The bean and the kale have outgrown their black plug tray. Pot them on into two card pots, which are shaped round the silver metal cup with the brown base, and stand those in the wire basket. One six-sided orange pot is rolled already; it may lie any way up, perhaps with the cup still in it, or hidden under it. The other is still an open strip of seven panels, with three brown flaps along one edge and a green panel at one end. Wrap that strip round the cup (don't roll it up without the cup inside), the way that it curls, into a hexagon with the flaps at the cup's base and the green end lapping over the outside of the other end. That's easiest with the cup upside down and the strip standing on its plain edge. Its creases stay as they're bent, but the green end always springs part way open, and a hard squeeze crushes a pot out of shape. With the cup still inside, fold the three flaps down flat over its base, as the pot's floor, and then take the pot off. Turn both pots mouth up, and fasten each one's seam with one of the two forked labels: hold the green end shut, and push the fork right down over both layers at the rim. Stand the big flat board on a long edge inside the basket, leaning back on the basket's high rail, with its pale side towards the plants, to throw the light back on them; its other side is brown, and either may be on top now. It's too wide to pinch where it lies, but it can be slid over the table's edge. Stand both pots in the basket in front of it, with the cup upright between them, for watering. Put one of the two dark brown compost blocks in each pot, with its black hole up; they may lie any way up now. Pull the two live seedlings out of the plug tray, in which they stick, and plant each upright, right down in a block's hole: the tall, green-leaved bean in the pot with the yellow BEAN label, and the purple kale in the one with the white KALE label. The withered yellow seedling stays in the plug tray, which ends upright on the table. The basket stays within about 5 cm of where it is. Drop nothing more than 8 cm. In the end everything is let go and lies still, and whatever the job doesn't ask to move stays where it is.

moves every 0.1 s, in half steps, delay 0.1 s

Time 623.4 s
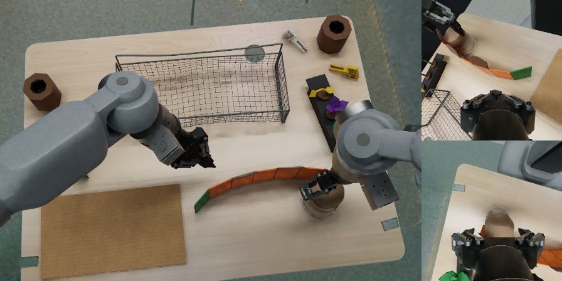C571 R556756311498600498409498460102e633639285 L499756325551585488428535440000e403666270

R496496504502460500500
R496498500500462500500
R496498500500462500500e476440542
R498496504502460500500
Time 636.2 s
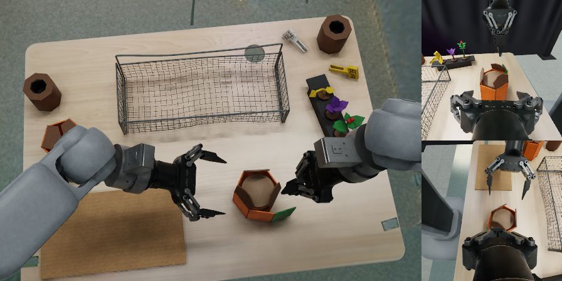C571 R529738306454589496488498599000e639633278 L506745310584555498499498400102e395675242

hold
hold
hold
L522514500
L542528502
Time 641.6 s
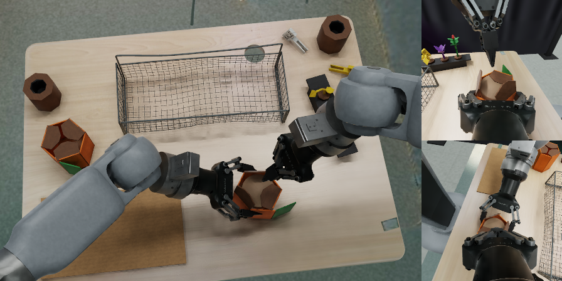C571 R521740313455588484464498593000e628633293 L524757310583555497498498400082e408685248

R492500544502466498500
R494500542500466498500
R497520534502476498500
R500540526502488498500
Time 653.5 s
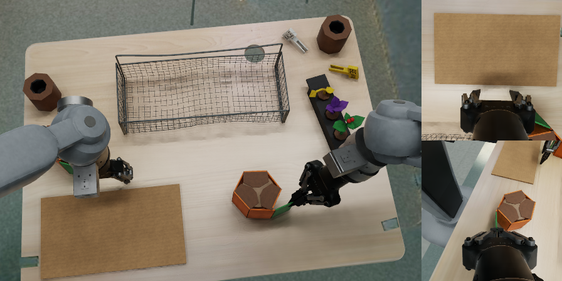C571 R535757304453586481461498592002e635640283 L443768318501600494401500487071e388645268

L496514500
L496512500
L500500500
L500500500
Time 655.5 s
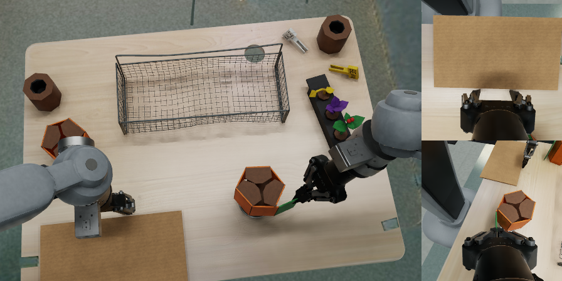C571 R536748304453586481461499592002e637635280 L445769301501600494401501487071e384644260

R498486504 L499502484
R498482504 L499502484
R496478504 L500502482
R498482504 L499500484
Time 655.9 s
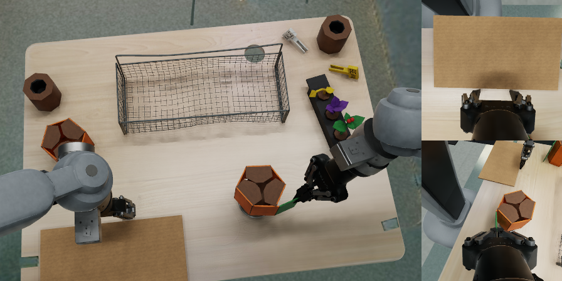C571 R536746304453586481461499592002e638635280 L445769299501600494401501487071e383644259

R498488504 L499500490
R498494504 L499502494
R496496504 L498502496
R496496504
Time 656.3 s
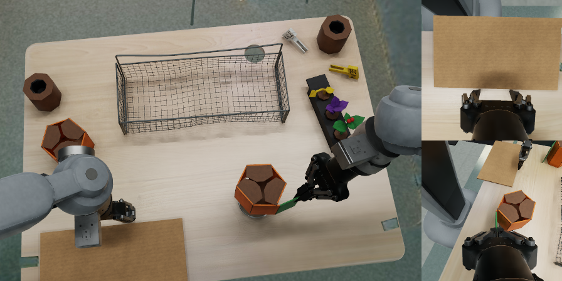C571 R536744304453586481461499592002e638634279 L445769298501600494401500487071e383644259

R498496504
R498498502
hold
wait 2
R500480500 L510478503503500494495
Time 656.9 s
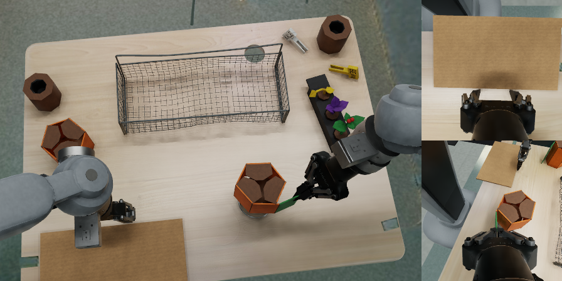C571 R536744304453586481461499592002e638634279 L445769297501600494401500487071e383644258

R500460500 L519454508503502490495
R500452504 L547450516508504481500
R500456502 L571458518510504473500
R502468500 L558474507508504477500
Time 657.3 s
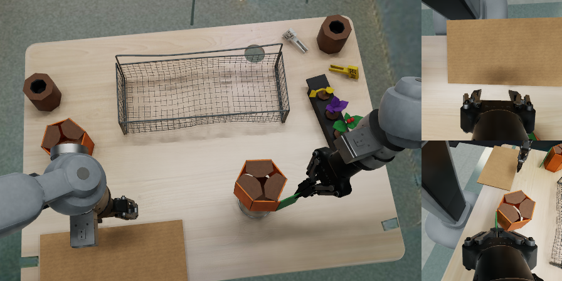C571 R535738304453586481461499592002e640632278 L449763298508600496401508488067e380641256

R504470502 L558474507508504477500
R506468503 L565470510508504473500
R504470504 L557474509508504477500
R529482511500488502499 L557474509508504477500e494506479
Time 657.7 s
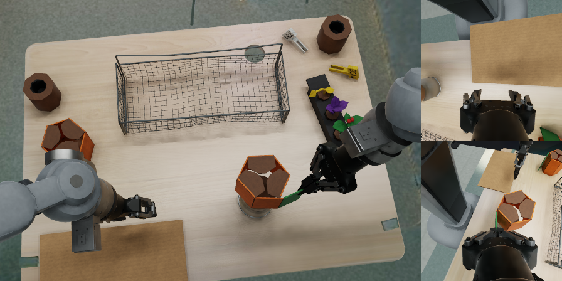C571 R536731304453586481460499592002e641629276 L463758299528596502404528492067e378640251

R553490519500476504499 L565472510510504473500
R558496529502480502499e507502489 L555474509508504477500
R560498527502480500499e505506490 L545478508508500479494
R566500524500476500499 L545478510508498477494
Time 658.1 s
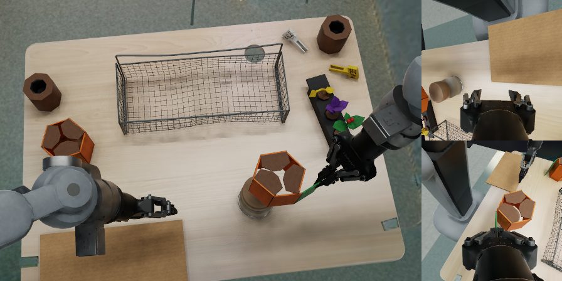C571 R543728306454585475449498586002e642628275 L473754300542590505410542496067e377641249

R570502526500478500499 L542482508508498477495
R570502528502480498499 L545480512508496473500
R574500526502478496499 L549480512511492467500
R549500518502486496499 L527490510508494481500
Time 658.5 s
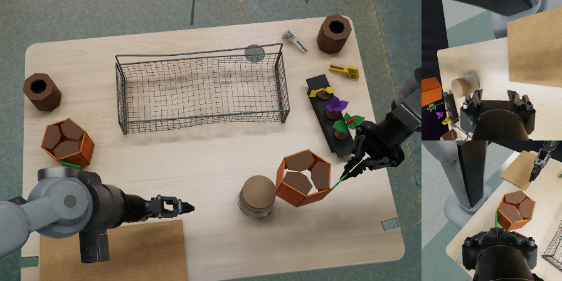C571 R557728310459585466433497574002e642628275 L484750301561579512421561498061e377642246

R539502515500490498499 L527490508506496480500
R541500510500486498499 L545480516511494469500
R531500513500492498499 L537484511511488467495
R511502507 L523488510509486469495
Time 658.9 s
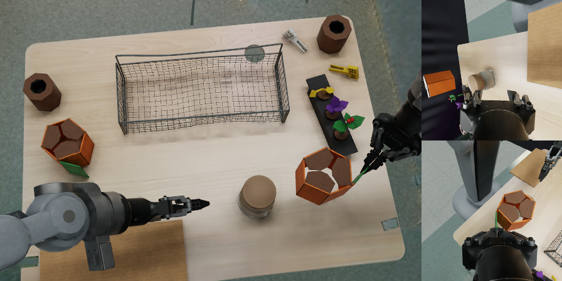C571 R566728313464586463426498567002e642627275 L492746302574564520435576498060e377644243

L509492511511482471500e502526474
Re499482506 L495498514510478473500e503528470
Re499478506 L491498509508476473500
L489498515510476473500
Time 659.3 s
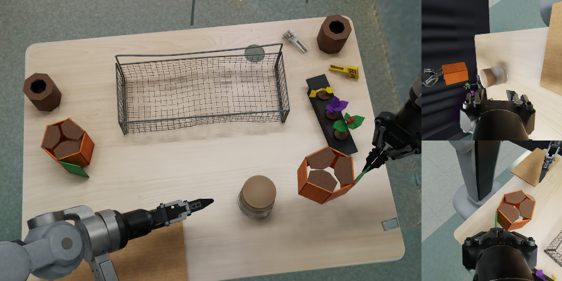C571 R566728313464586463426498567002e642626276 L494745303583545534453588497056e377649238

L466506499508474481495
L437514489505468488495
L447512487501476494500
L454512480500480496500
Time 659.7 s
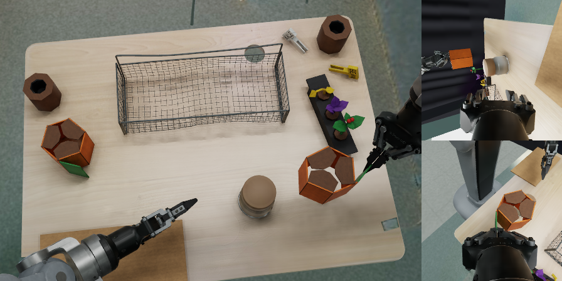C571 R567728313464586463426498567002e641625276 L487745302580532550466594494052e377652233

Re497480506 L443508483504474494500
Re497478506 L448516475500476496500
L454518470498484502500
L451516466497488506500
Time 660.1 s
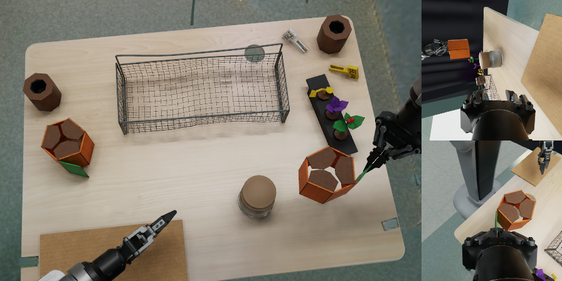C571 R567728313464586463426498567002e641623278 L478748297572530563470595489052e377651228

L443520457493488509500
L468510473496492506500
L472508474498492504500e496492476
Re497482506 L463512465497488506500e496492472
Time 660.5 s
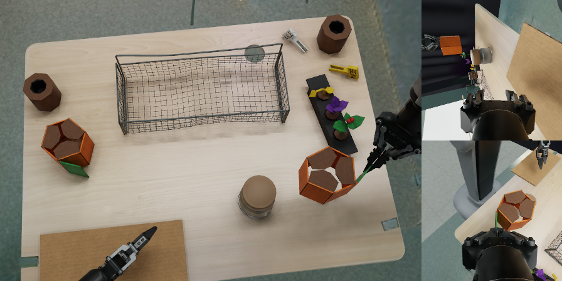C571 R567728313465586463426498567002e641622278 L468752289565535567466593484052e375647224

Re497482506 L450522452493486507500
L470510475496492504500
L472508472498492502487
L463510461500488502487
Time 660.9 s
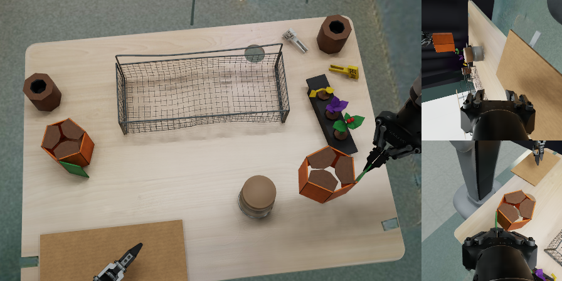C571 R567728313464586463426498567002e641621278 L460755281559540571464591478050e374646220

L455520444498488504491
L469514467500494504500
L475510466504492494500e506516472
Re498484504 L472506453511490487500e515532461
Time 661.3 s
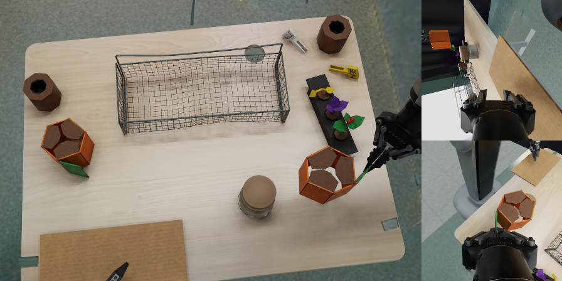C571 R567728313464586463426498567002e641620279 L454756272554540574465591476040e375646217

Re497482506 L464518431511488485500
L471514463509492493500
L475514464507494493500
L472506453511490487500
